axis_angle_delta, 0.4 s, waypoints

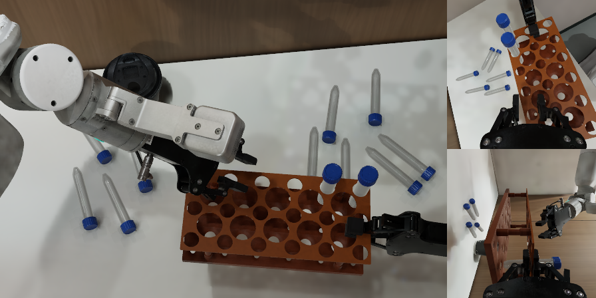R 437 -141 222, 24 97 0, -1 0 100, 4. L 504 -10 264, -15 -73 -67, -88 40 -24, 25. Camera 208 35 970, 42 -4 -91, -10 -100 0

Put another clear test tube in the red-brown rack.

right position: 0.0 0.0 0.0; gripper: 0.0
left position: 1.7 9.3 -1.6; rotation: 0.56 -0.70 -0.45 26.9; gripper: 2.6
